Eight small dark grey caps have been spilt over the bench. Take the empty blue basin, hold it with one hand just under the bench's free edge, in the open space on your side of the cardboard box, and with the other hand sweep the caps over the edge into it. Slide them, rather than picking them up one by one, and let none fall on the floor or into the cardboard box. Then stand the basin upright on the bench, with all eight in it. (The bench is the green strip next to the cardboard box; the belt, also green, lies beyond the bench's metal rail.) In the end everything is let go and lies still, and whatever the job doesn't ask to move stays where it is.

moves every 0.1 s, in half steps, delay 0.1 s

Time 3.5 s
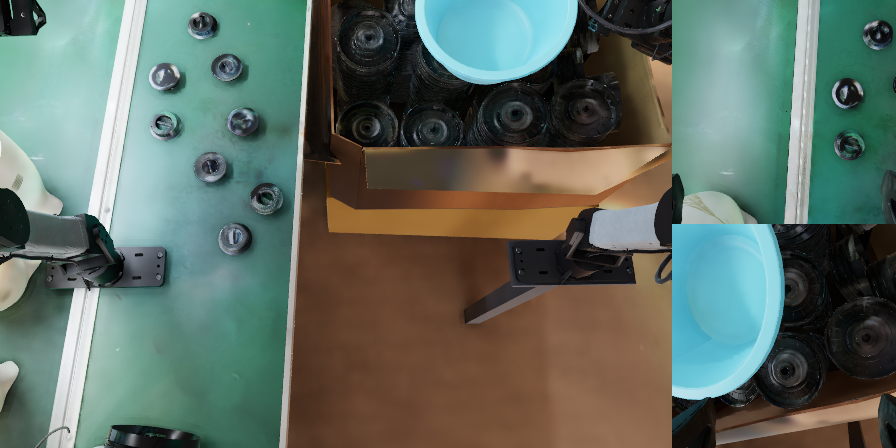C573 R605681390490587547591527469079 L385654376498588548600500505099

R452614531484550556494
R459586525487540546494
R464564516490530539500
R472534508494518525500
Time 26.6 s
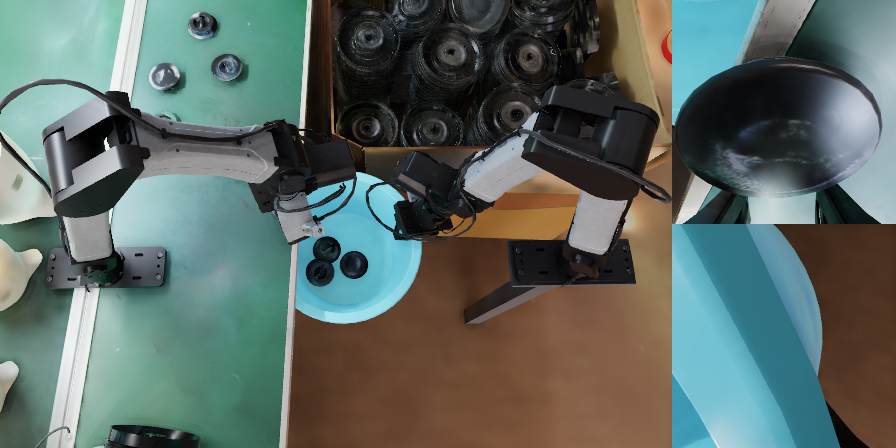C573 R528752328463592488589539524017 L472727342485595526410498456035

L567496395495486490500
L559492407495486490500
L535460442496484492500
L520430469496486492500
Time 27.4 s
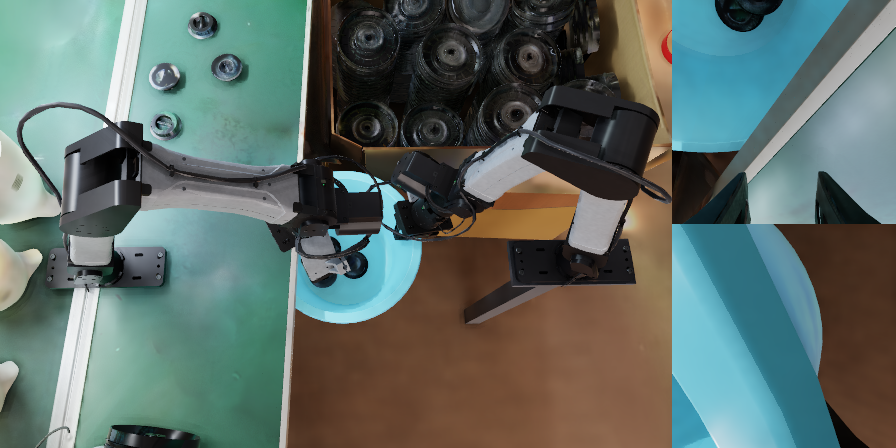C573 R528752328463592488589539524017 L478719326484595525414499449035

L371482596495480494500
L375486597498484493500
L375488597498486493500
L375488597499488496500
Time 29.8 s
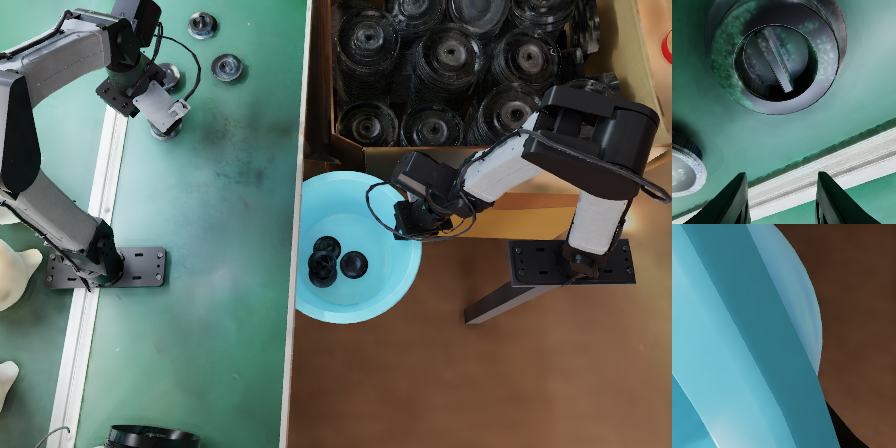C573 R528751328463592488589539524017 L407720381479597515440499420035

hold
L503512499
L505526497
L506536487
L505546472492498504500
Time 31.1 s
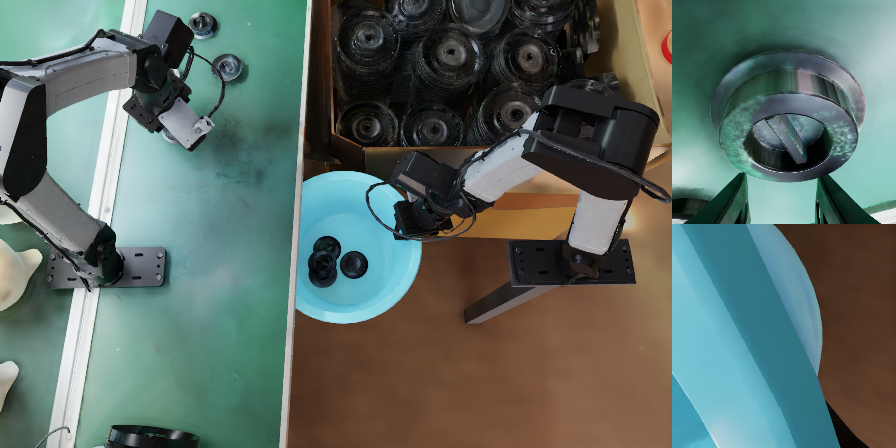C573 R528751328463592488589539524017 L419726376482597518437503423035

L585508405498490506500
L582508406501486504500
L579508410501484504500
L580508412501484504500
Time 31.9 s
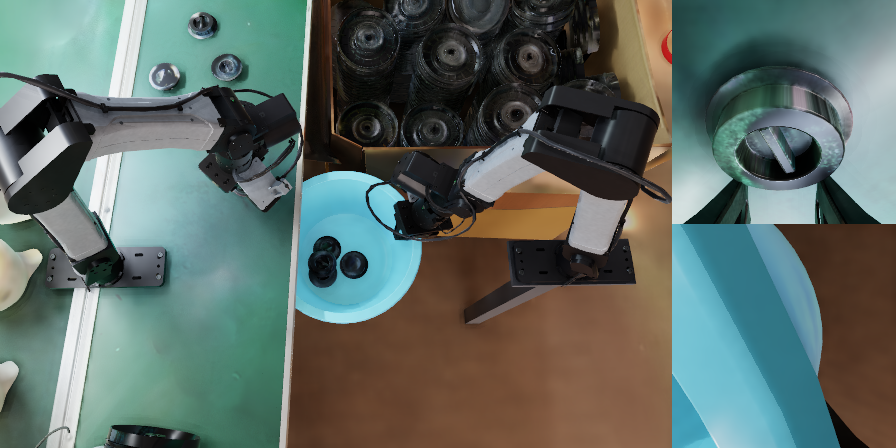C573 R528751328463592488589539524017 L451726350482597517434501425035

L589510419501484503500
L589510417501484503500
L588510414501486504500
L585510416499486504500
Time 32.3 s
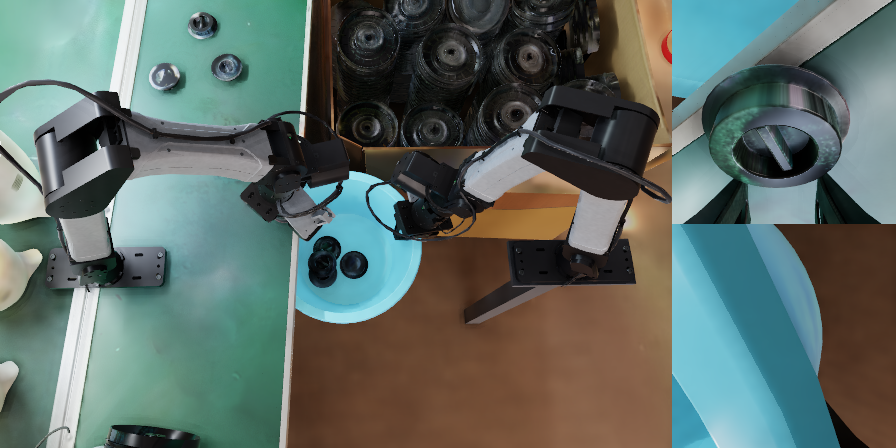C573 R528751328463592488589539524017 L469726338482597518435502424035

L573506427501488504500
L558500436501488504500
L528470465501490504500
L504444489501492504500
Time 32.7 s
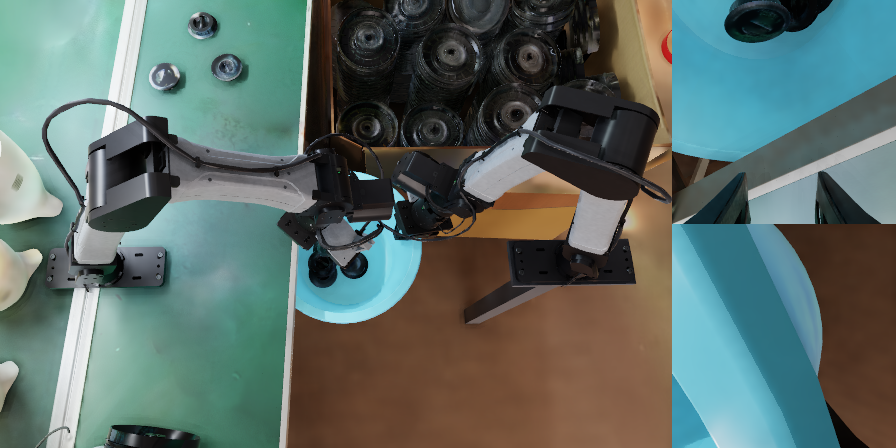C573 R528751328463592488589539524017 L484724326482597517437502423035

L473452540501496504500
L456466579502502501500
L432476623501506503500
L415486643503514505500
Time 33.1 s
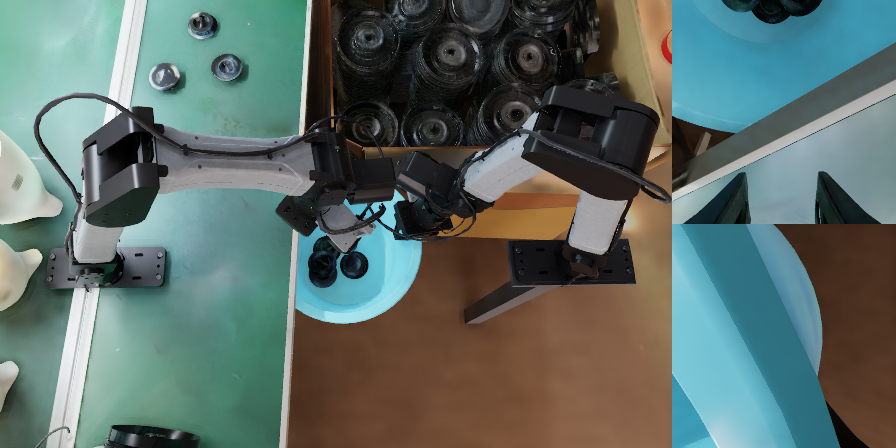C573 R528751328463592488589539524017 L483718329481597515439501420035

L409496649504520508500
L404500650505524510500
L404498650505526512500
L405496648503526511500
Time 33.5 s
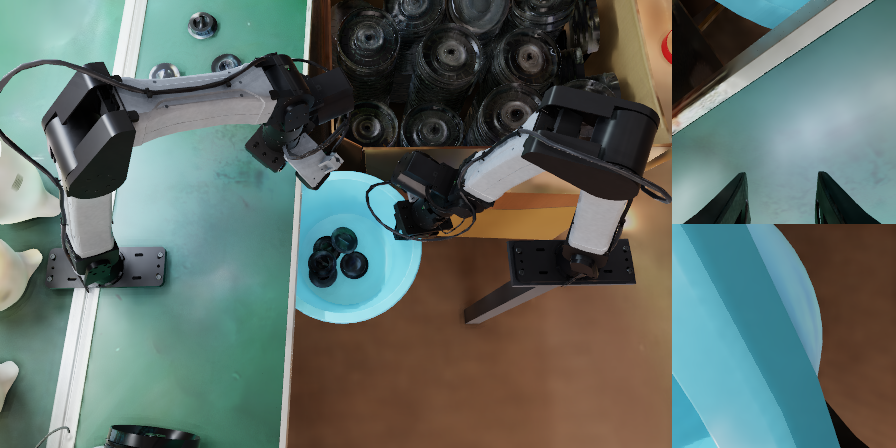C573 R528751328463592488589539524017 L469716358483597515439502421035

L406496646503528511500
L413496649503528509500
L418500652503528511500
L419512651500528515500
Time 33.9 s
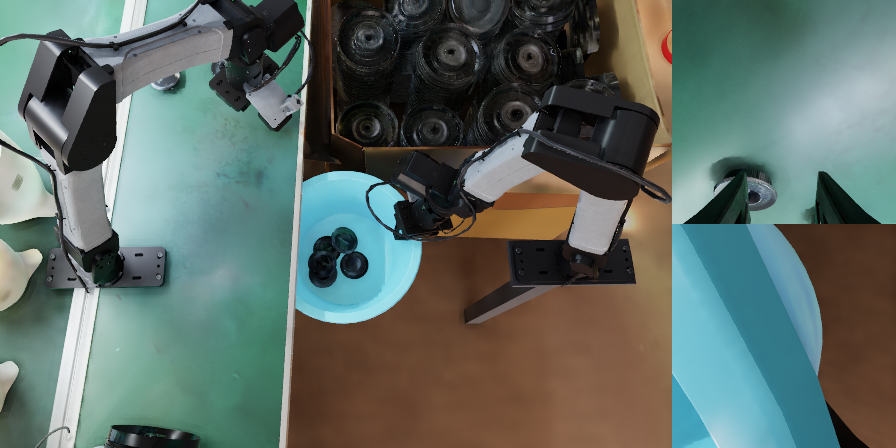C573 R528751328463592488589539524017 L456714381484597518435504424035

L424524633498526514500
L431530619496524513500
L449536589496522511500
L463542564494518511500
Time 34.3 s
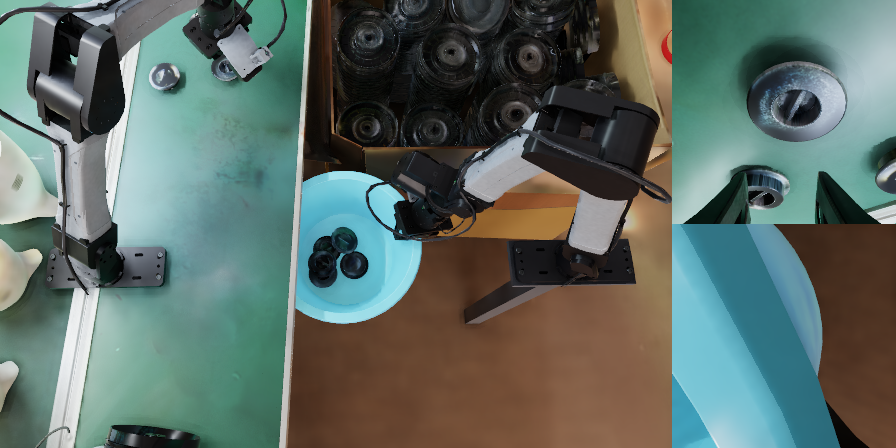C573 R528751328463592488589539524017 L443715409484596522429504430035

L480536529495514509500
L491526510496510507500
L494518498496506507500
L494516498496502507500
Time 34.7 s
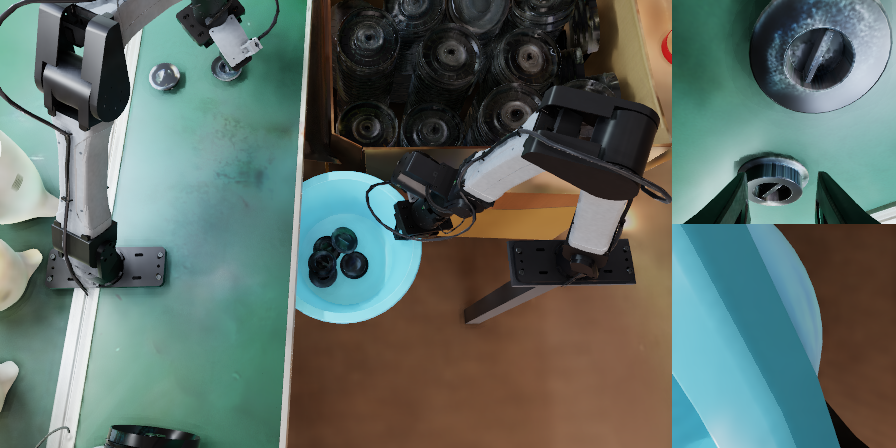C573 R528751328463592488589539524017 L440717415484596522425502434035

L494516498496500505500
L495518496496500505500
L494518494496500505500
L495514494496500505500
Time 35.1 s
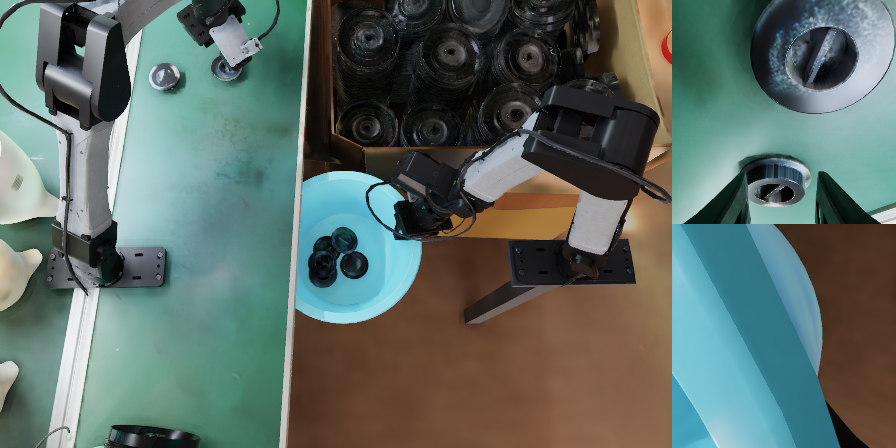C573 R528751328463592488589539524017 L440718415484596522424502434035

L495510494
L497506497
L499502497
hold
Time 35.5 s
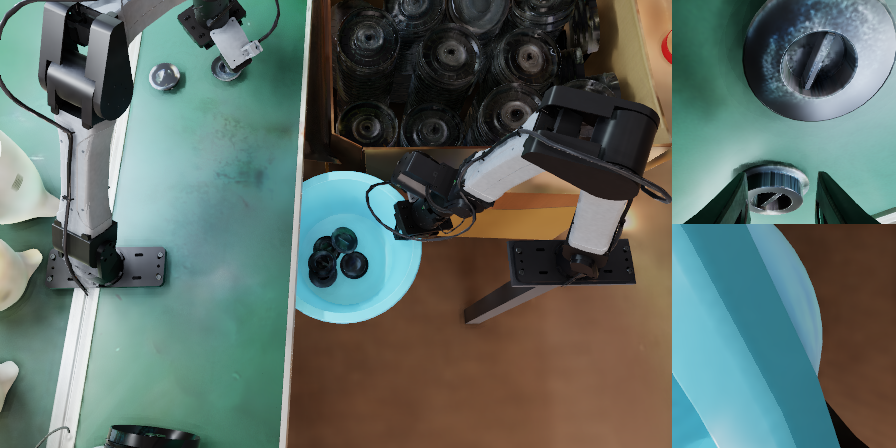C573 R528751328463592488589539524017 L439719415482596521424500434035

hold
L501516498
L501532496
L501540490
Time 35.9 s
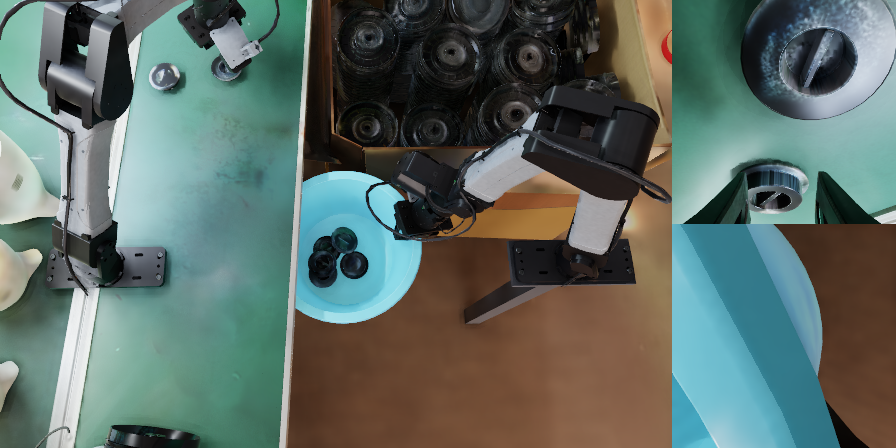C573 R528751328463592488589539524017 L439720415482596522425501434035

L501542484
L503532478
L508524475
L515512467499500497500
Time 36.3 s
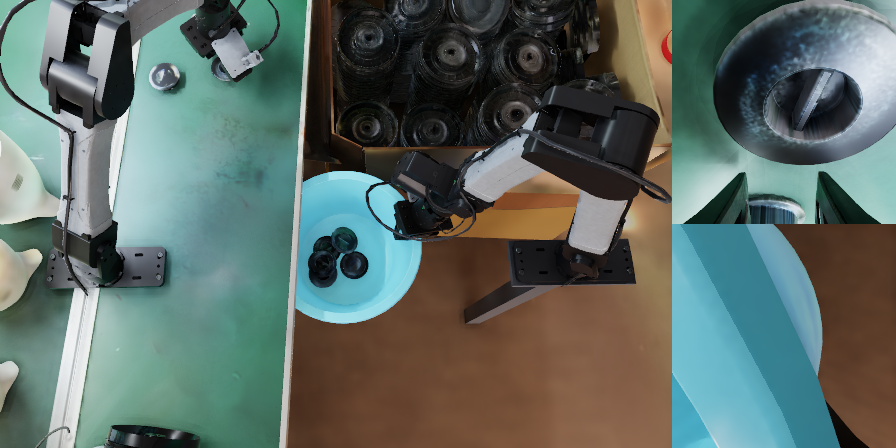C573 R528751328463592488589539524017 L439726413481596520424499435035

L522500465
L529496442497504495500
L538496420496510492500
L552496395494518492500
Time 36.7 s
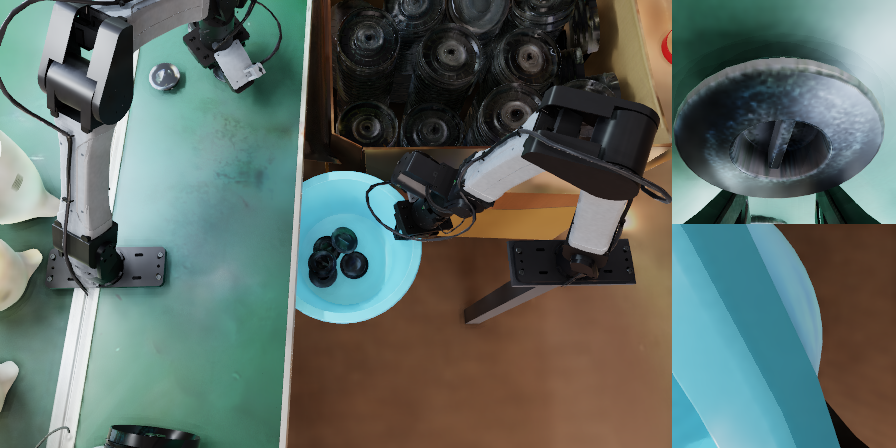C573 R528751328463592488589539524017 L440727409479595522423497436035

L559496378494522492500
L566498370494528492500
L571498369495530490500
L569498373495526490500
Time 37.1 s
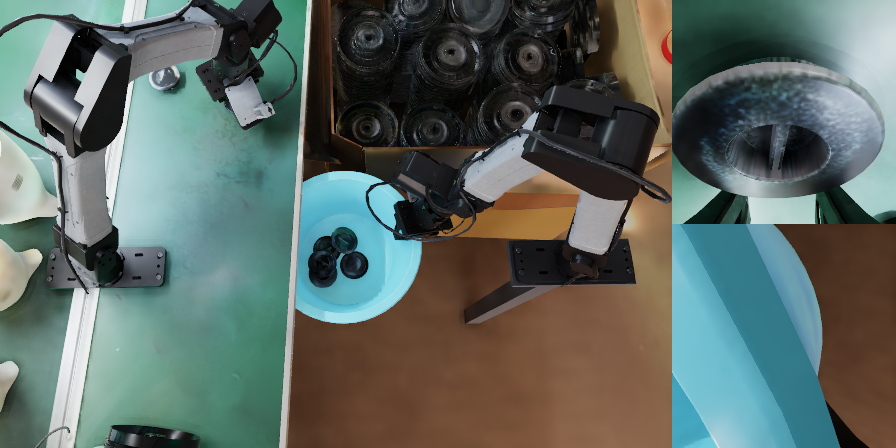C573 R528751328463592488589539524017 L448727391481595524415496448035

L568498372495522490500
L566498372495510490500
L564498369495502490500
L562498371495494490500
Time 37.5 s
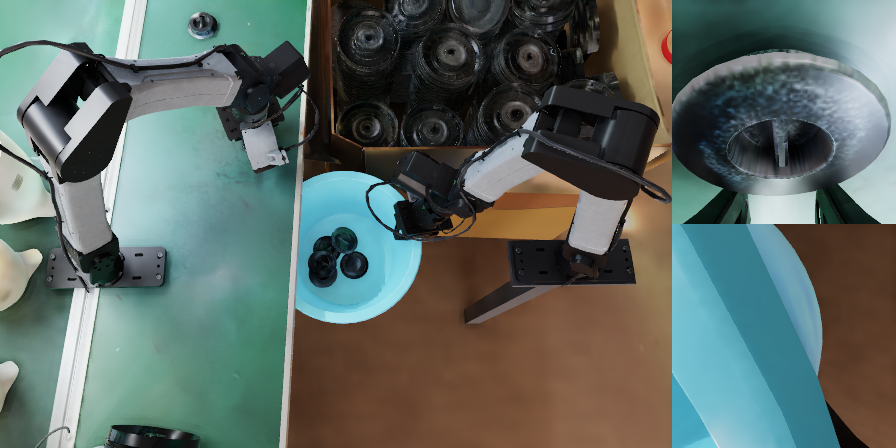C573 R528751328463592488589539524017 L459727372485595527408497461035

L557498367495490490500
L552498368493488489500
L551498365492486491500
L550498367492482491500
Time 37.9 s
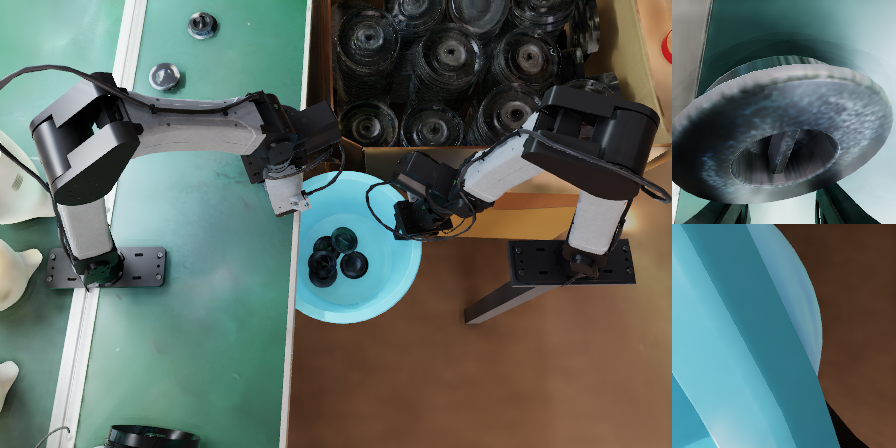C573 R528751328463592488589539524017 L468727355487595528407498463035

L555498371492478491500
L562498377495476490500
L565498380495476490500
L556492394495480490500
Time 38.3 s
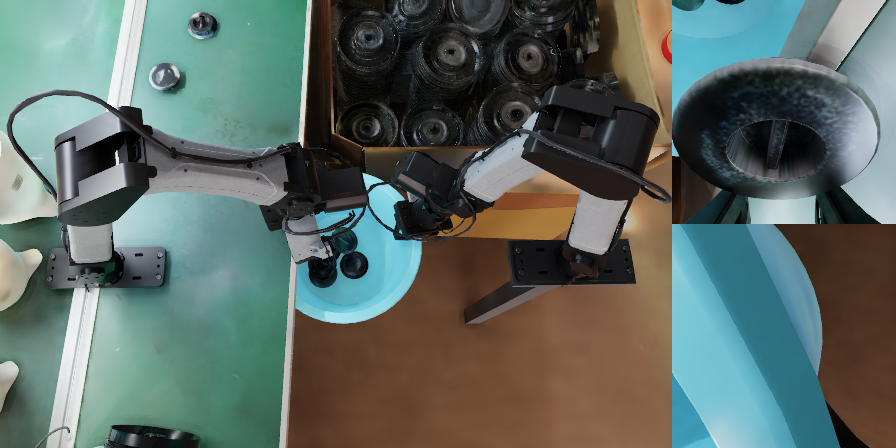C573 R528751328463592488589539524017 L477727332486595527408498460035

L547486410494482492500
L528452452494484492500
L512424481494486492500
L476432528494484492500
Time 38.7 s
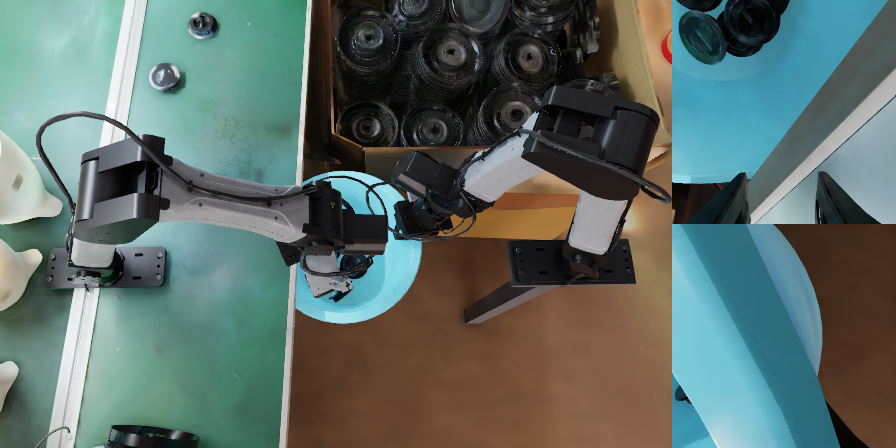C573 R528751328463592488589539524017 L482724320484595526410497457035

L452444565496480486500
L418458602495476488500
L396476616496480492500
L391484621497484495500
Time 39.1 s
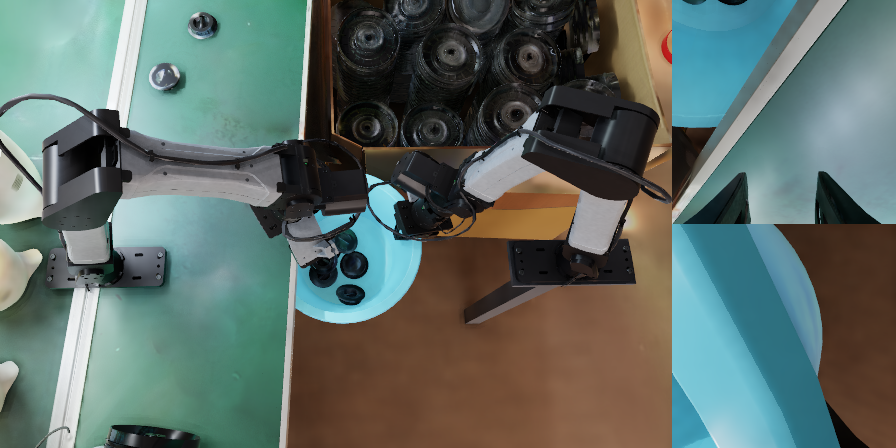C573 R528751328463592488589539524017 L472718332483596523417498445035

L389486620497486495500
L391486621498488493500
L390486623499490496500
L390488623499492496500
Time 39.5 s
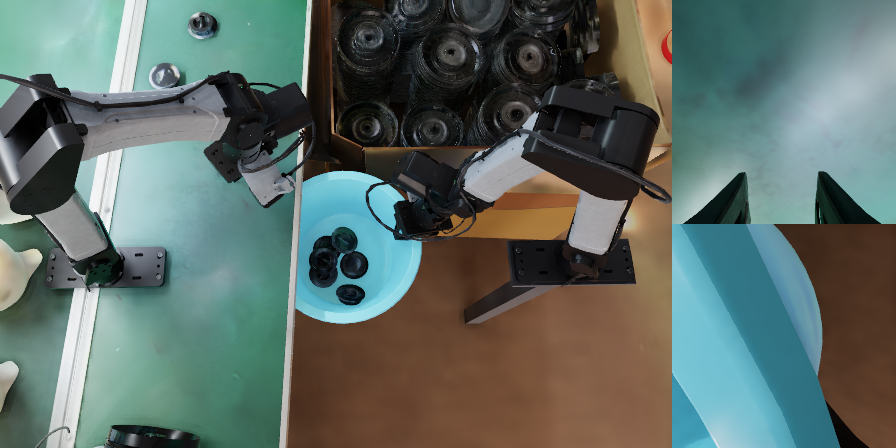C573 R528751328463592488589539524017 L453717354481596519426498432035

L390488623501492496500
L388488622501494498500
L392486623501494498500
L398488631503494497500
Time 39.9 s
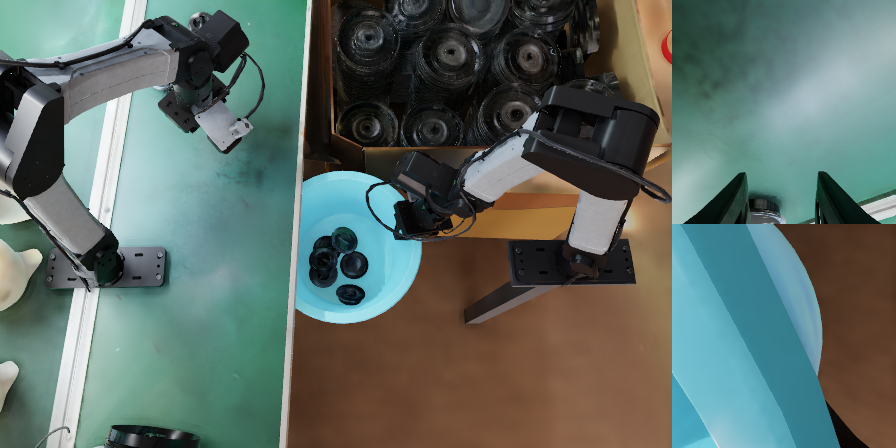C573 R528751328463592488589539524017 L432717375479596515436498424035

L401490634503492497500
L409498622501494498500
L418504613501494496500
L440512584501496496500
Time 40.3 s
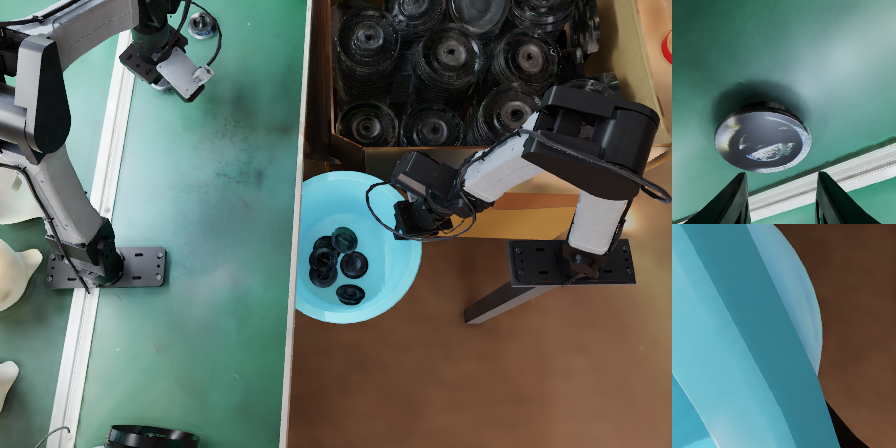C573 R528751328463592488589539524017 L416717395477596514443498418035

L457514564
L484506539
L498498525504502495500
L505490516504502495500
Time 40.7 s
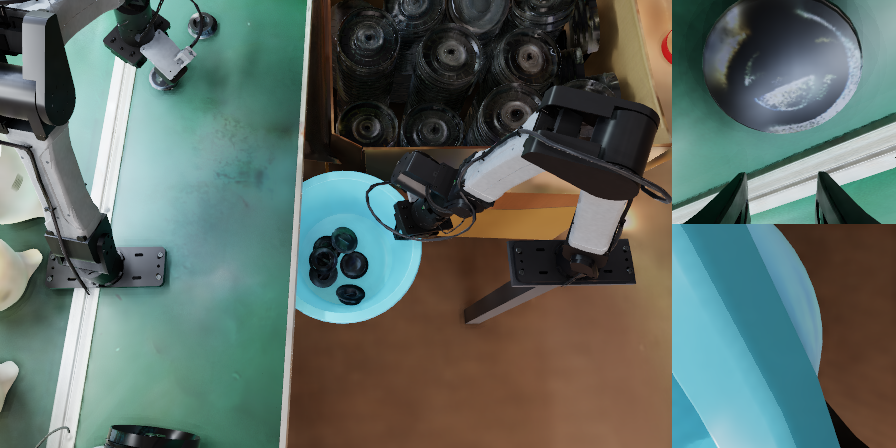C573 R528751328463592488589539524017 L406721405476596512445496416035

L506490514506500495500
L505492510504500495500
L505492510504500495500
L505492510504500495500
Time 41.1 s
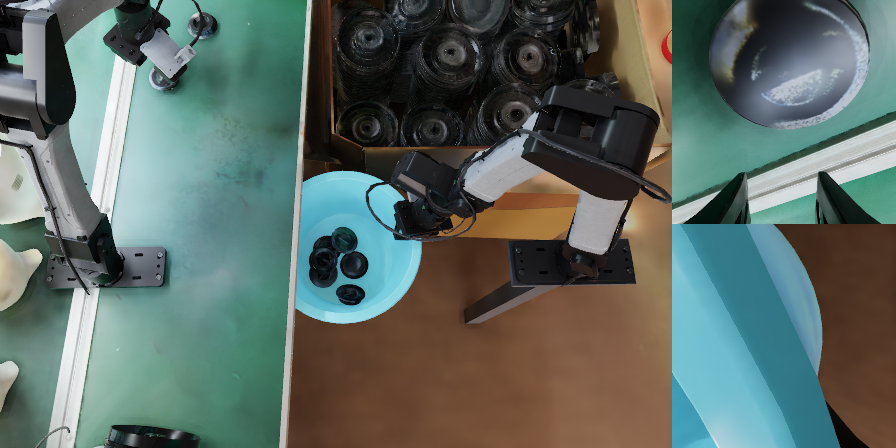C573 R528751328463592488589539524017 L406720406476596512445497417035

L504494508
L501498503
hold
hold
